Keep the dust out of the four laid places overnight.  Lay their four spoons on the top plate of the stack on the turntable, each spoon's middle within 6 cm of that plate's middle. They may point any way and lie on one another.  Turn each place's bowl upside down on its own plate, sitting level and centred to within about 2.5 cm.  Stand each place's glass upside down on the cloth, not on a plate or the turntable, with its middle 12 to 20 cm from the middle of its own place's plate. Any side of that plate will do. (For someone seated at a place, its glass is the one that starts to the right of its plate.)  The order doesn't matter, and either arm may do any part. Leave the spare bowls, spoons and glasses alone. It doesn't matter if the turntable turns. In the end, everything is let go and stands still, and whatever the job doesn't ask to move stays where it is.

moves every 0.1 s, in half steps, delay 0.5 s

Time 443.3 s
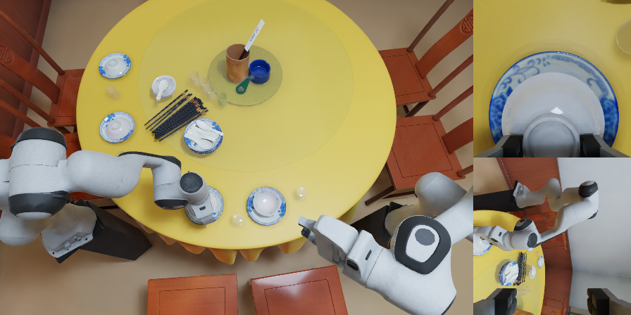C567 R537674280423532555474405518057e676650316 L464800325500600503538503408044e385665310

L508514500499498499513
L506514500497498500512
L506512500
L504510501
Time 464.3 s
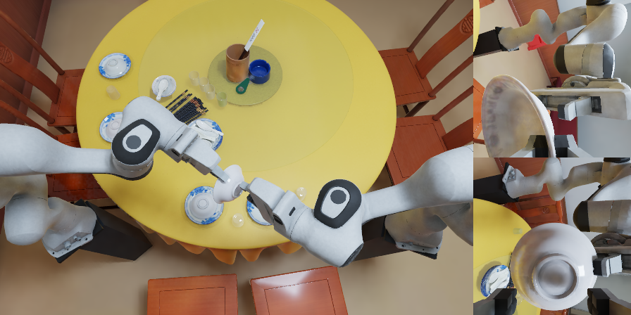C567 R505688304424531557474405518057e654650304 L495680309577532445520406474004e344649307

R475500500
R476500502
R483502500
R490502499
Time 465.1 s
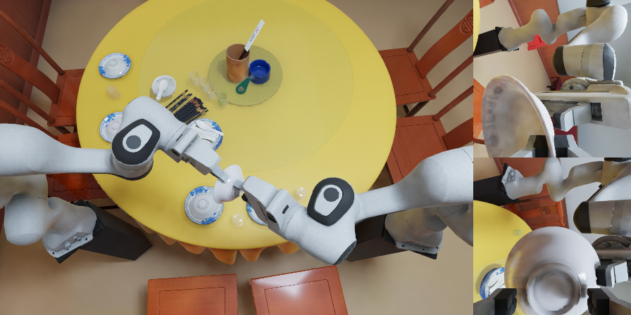C567 R501689305424532557474405519057e651650302 L495680309577532445520406474004e344649307

R506498500
R507500501
R507500501
R507500501
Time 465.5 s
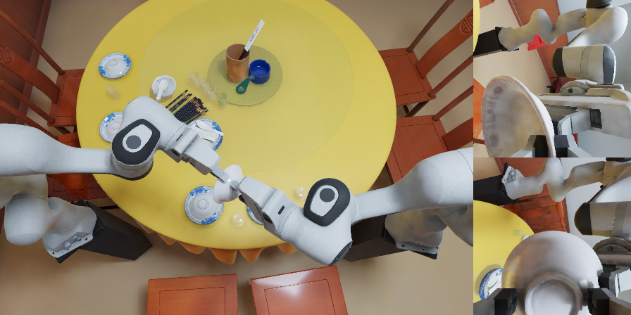C567 R500689305424532557474405519057e649651301 L495680309577532445520406474004e344649307

R507500501
R506500500
R506500500
R506500500
R506502500
R504504501
R504504501
R503502500
hold
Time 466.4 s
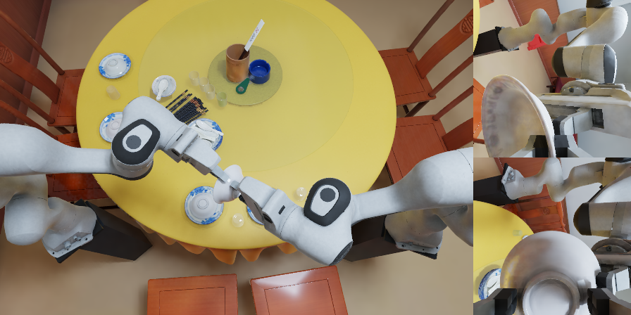C567 R500688305424532557474405519057e650651301 L495680309577532445520406474004e344649307

hold
hold
R500500503
hold
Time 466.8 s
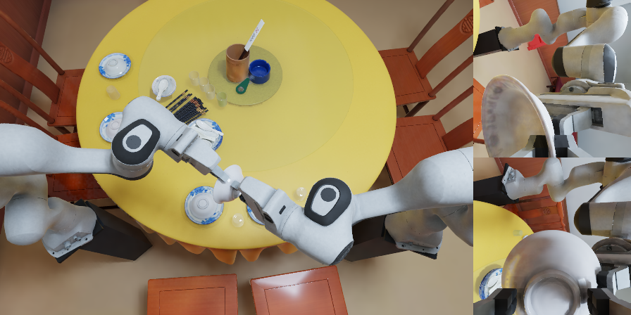C567 R500689305424532557474405519057e650651302 L495680309577532445520406474004e344649307

hold
hold
R499498504500500500482
R499498504500500500482
R500500503500500500492
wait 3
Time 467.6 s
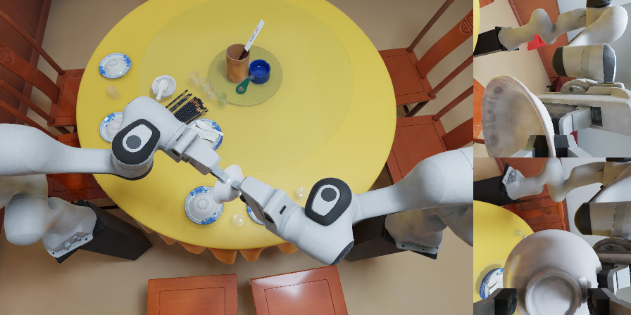C567 R500689305424533557473405519057e650650302 L495680309577532445520406474004e344649307

R499500501500500500486
hold
hold
hold
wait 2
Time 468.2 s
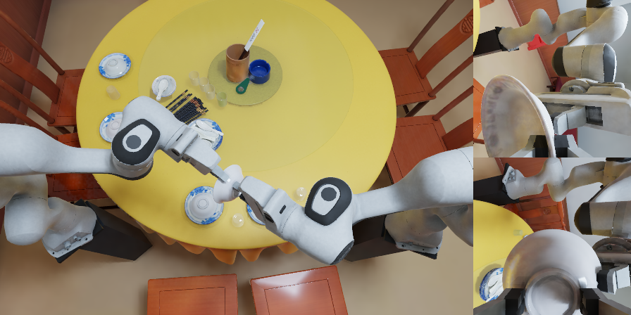C567 R500689305424533557473405519044e650650302 L495680309577532445520406474004e344649307

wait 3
L499500499500500500537
L499500499500500500537
L499500499500500500530
L500500500500500500509
R508496489 L492498506
R515492481 L485496513
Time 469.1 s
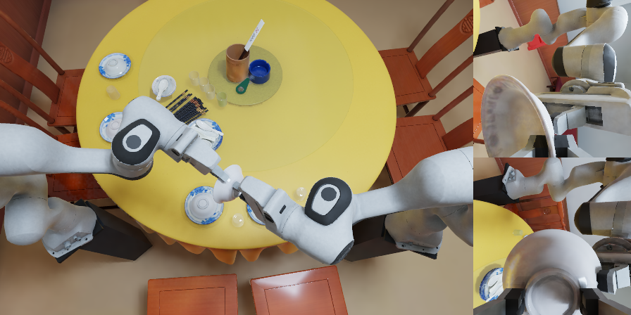C567 R500689305424533557473405519043e650650302 L495680309577532445520406474007e344649307

R532498473494502494490 L465488527
R549504467489506489490 L447480540
R556530474479512482490 L430474552
R558550484474516478490 L419470558
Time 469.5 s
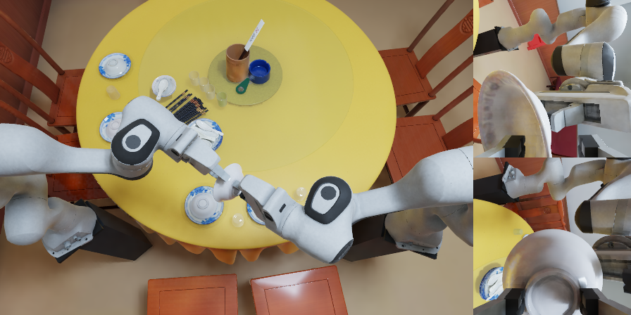C567 R501689306425533557473405519043e650650302 L495680309577532444520406474042e344649307

R547550492477514481490 L430478546
R541564501477514481490 L431480542
R537574505476516482490 L434482539
R534576508476516482490 L440484539
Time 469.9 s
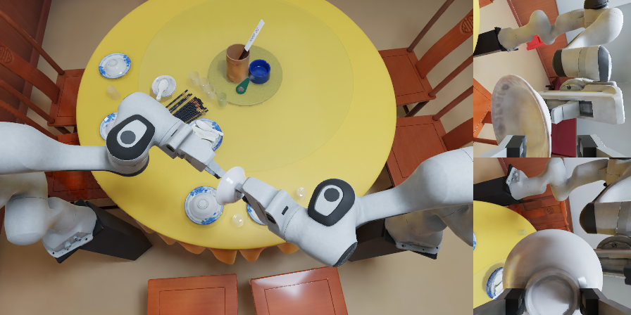C567 R503690303426537556471407523043e652650302 L491678312577531444519405474040e340649307

R533582512476518482490 L450486535
R530584518474518483490 L459490527
R527588518476518485490 L468492522
R523592519476518485490 L480498514
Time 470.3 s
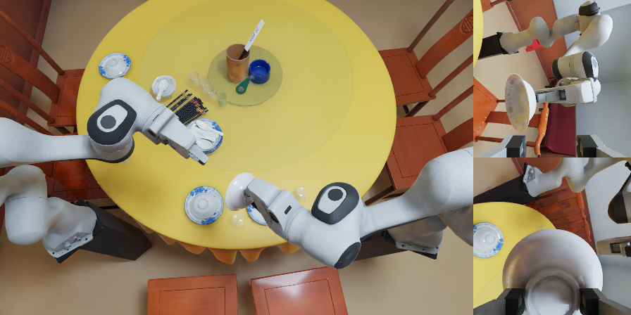C567 R508697302433550556465413535043e654650303 L482674319577530444518405473040e333648306

R519596518474518486490 L487500510
R516600518473518488490 L493502507
R507574513480512492490 L496502507
R506574514482512493490 L497502509
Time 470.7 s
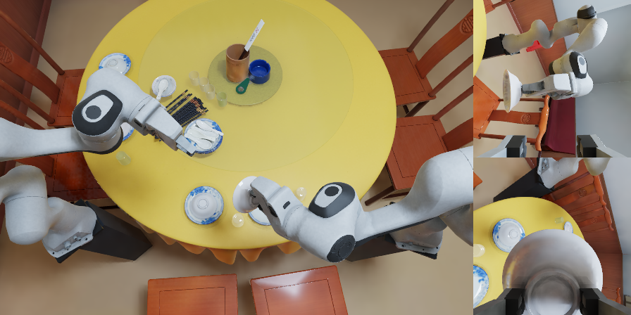C567 R514710305444564553461424551043e654650304 L474671324577530444518405473040e327649305

R506578514480514492490 L499502507
R509590517477516489490 L499500507
R503572514483512492490 L499498504
R504574515483512492490
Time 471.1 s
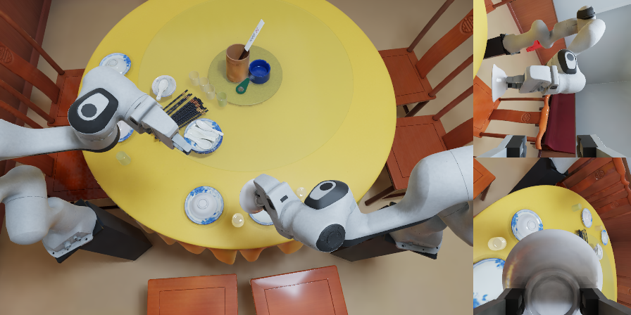C567 R518722307454574549460433563043e652650303 L472671325577530444518405473040e325649304

R504578515480514492490
R507590518477516489490
R503572517483512492490
R503576517483512492490
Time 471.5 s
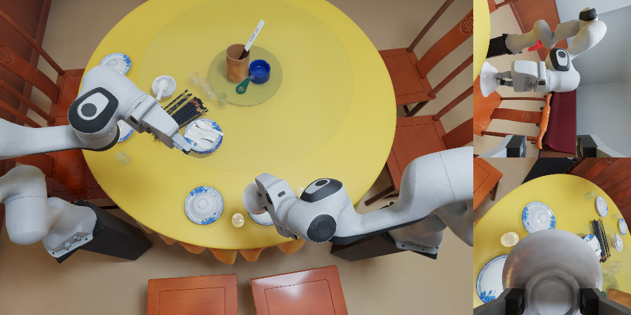C567 R521733310461581544462442572043e649651302 L472671325577532444519406473040e325649304

R503580517483512492490
R506592520479514490490
R503574517484512493490
R503578517486512492490
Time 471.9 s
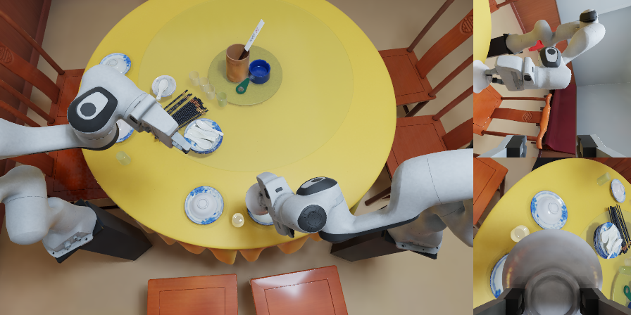C567 R523746313470588537465453581043e645652301 L472671326577532444520406474040e325649304

R503582514483514492490
R506594514480514489490
R502576510484510490490
R502580513484510490490
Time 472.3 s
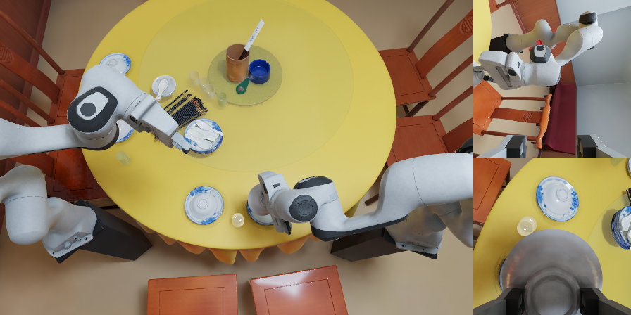C567 R525757316477592530469463588043e640654299 L472671326577532444520406474040e325649304

R502584513481512490490
R500592514480514489490
R496574513486512492490
R490572513487510493490
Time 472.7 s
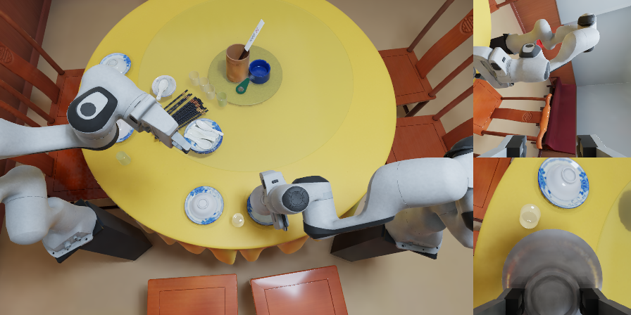C567 R527767318484596523474473593043e634656298 L472671326577532444520406474040e325649304

R486566509487510493490
R486564506487510493490
R486560506487508493490
R485554504489506495490
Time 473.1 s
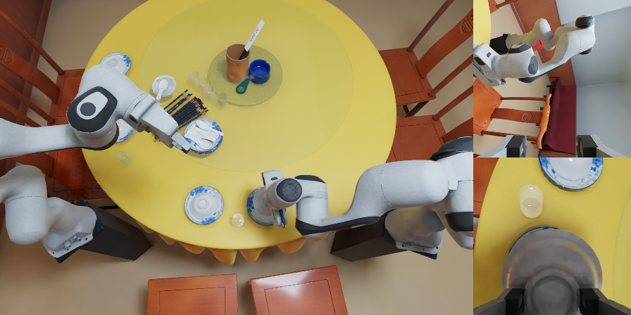C567 R530779321491598515479484596043e628659298 L472671326577532444520406474040e325649304

R484542502491504494490
R483536500493504496490
R484530499493504496490
R486530497493504496490
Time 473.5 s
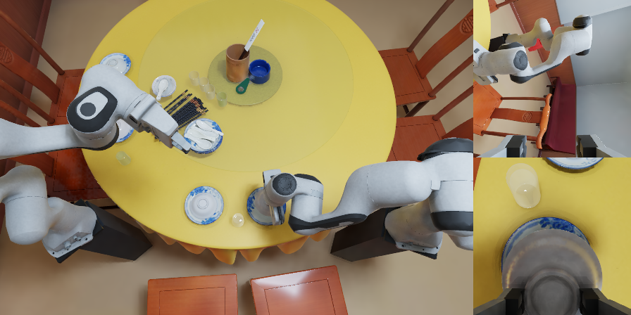C567 R532787323495600508485491598043e622663299 L472671325577532444520406474040e325649304

R487530496493502496490
R489530497494502494490
R487528496494502494490
R487522496496502496490
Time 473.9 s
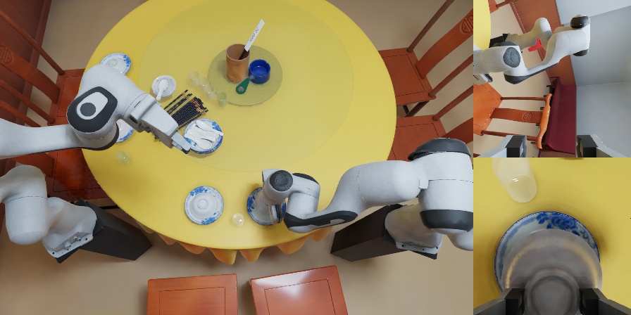C567 R532792324497600505487495599043e619665300 L472671325577532444520406474040e325649304

R487516493
R487512493
R487510493
R487510493
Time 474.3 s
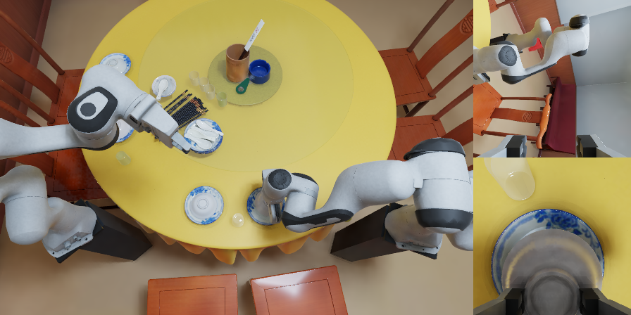C567 R532795325498600502489497599043e617667301 L472671325577532444520406474040e325649304

R490510496
R493510499
R496506499
hold
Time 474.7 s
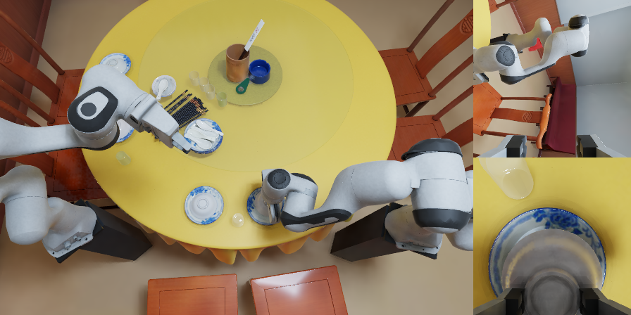C567 R532796325499600502489498599043e616668301 L472671325577532444520406474040e325649304

hold
hold
R503496500
R503496500
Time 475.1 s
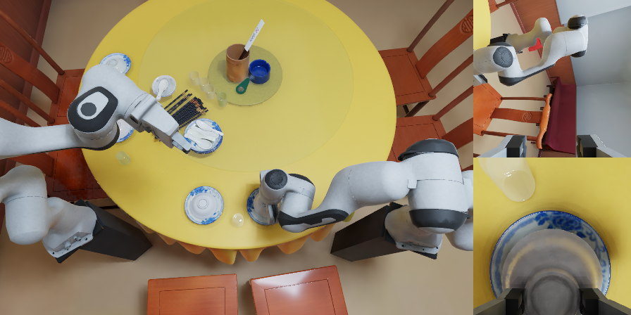C567 R530797324500600501490499599043e615669301 L472671325577532444520406474040e325649304

R503496500
R503496500
R503498500
R503496500
R503498500
R503498500
R503498500
R503498500
R503498500
R503498500
R503498500
R503498500
R504504499
R503510497
R503522497
R501534496
R500540497
R497546500
R493542502
R492538503
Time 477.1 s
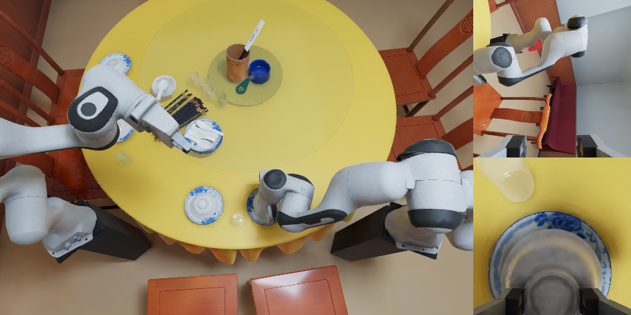C567 R530798324500600501490499599043e614669301 L472671325577532444520406474040e325649304

R489530503
R489522503
R487518502503498503514
R487516502503498503513
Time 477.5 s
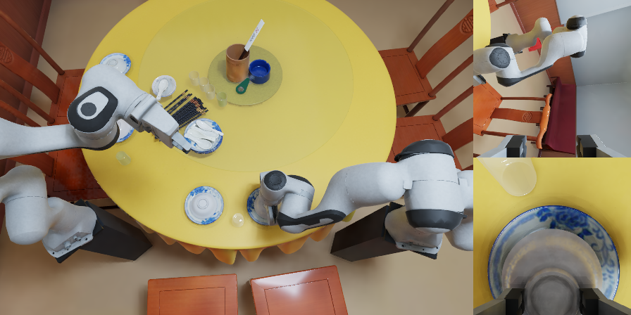C567 R531800323501600500490500599043e613670302 L472671325577532444520406474040e325649304

R487516502503498503512
R487516502
R489516503
R490516502
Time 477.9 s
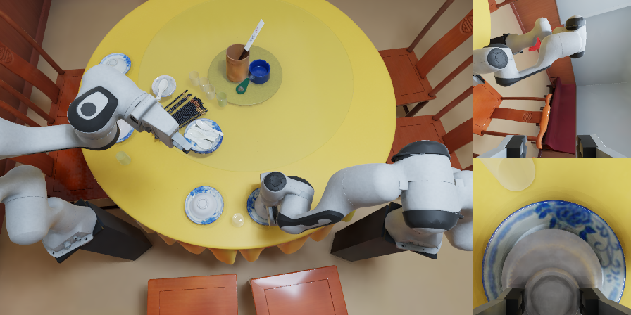C567 R532803323502600500490500599044e612671302 L472671325577532444520406474040e325649304

R492502503
R493486502
R496450501
R497422500
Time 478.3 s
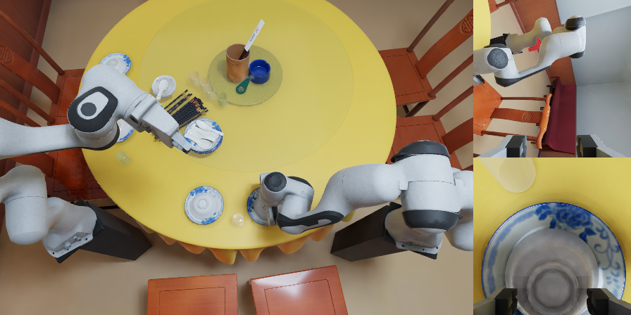C567 R531803323501600500489500599056e612671302 L472671325577532444520406474040e325649304

R499388501
R503364503
R510356501
R518360498
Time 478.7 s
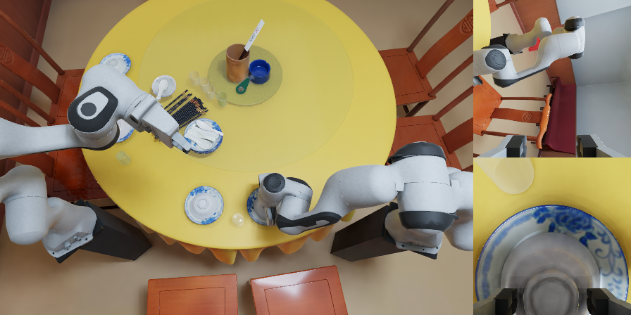C567 R530804323500600501489499599056e611672301 L472671325577532444520406474040e325649304

R528390494501504496500
R535418492501504496500
R537452494503504494500
R538474495504504493500
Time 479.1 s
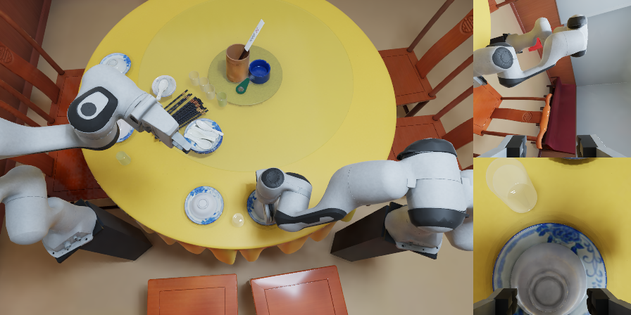C567 R526793324498600500487500599056e615668302 L472671325577532444520406474040e325649304

R537488497504504493500
R534490497504506493500
R531490497503506494500
R531488497503504494500
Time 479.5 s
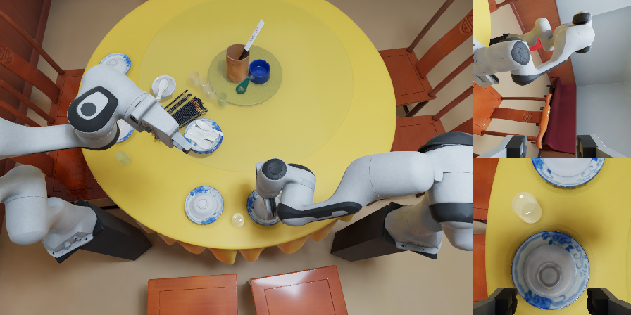C567 R526777324497600499487501599056e623662303 L472671325577532444520406474040e325649304

R527486495
R520488497
R511490497
R506496500
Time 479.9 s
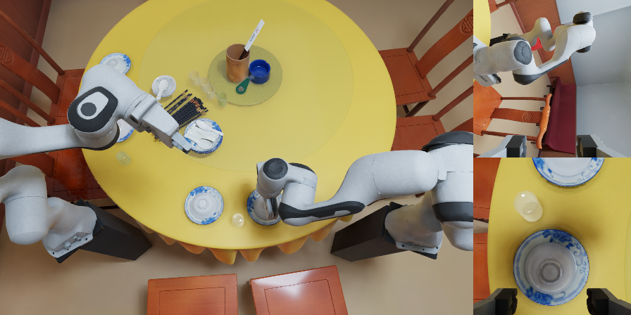C567 R527776324498600499487500599056e625661303 L472671325577532444520406474040e325649304

hold
R496504501
R496504501
R494504500
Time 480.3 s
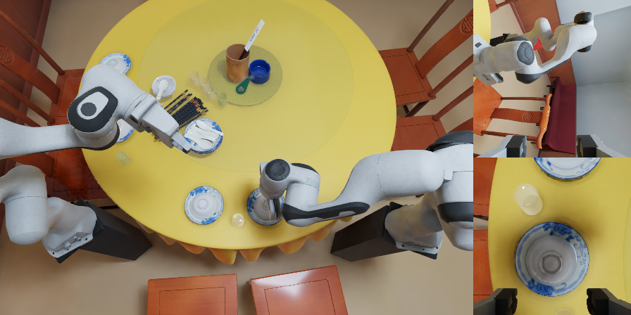C567 R530775323500600500489500599056e627660302 L472671325577532444520406474040e325649304

R494504500
R494504500
R494504500
R494504500
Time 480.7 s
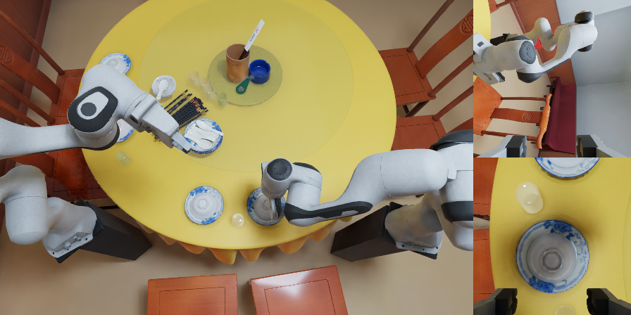C567 R531774323500600500489500599056e628659303 L472671325577532444520406474040e325649304

R494504500
R494504500
R494504500
R493502502
R493500502
R493500502
R494498500
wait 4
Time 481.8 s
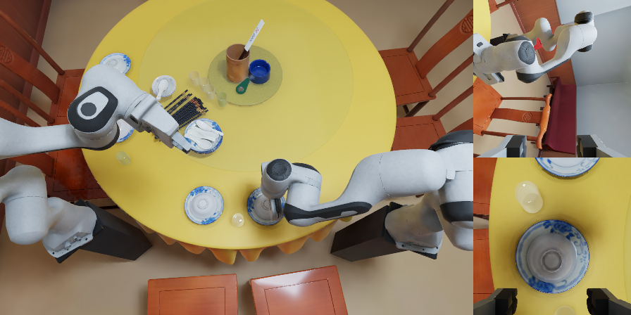C567 R531775323500600500489500599056e627659302 L472671325577532444520406474040e325649304

hold
hold
hold
hold
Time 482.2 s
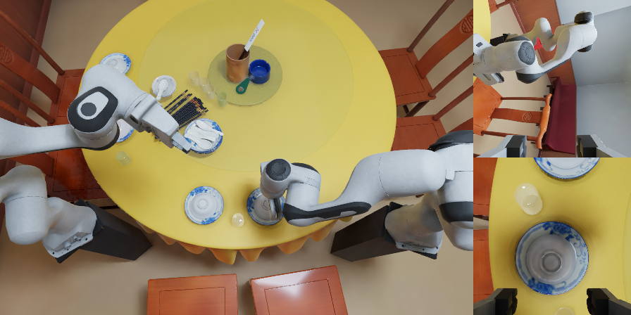C567 R530775323500600501489499599056e627660302 L472671325577532444520406474040e325649304

hold
hold
hold
hold
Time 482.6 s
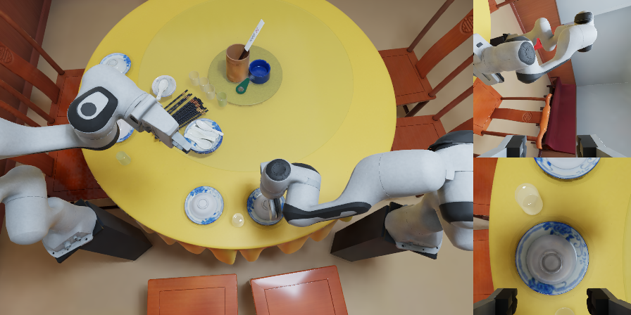C567 R530775323500600501489500599056e627660302 L472671325577532444520406474040e325649304

hold
hold
hold
hold
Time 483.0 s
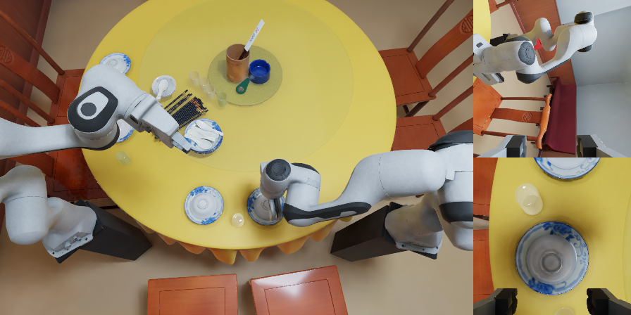C567 R530775323500600501489500599056e627660302 L472671325577532444520406474040e325649304

done
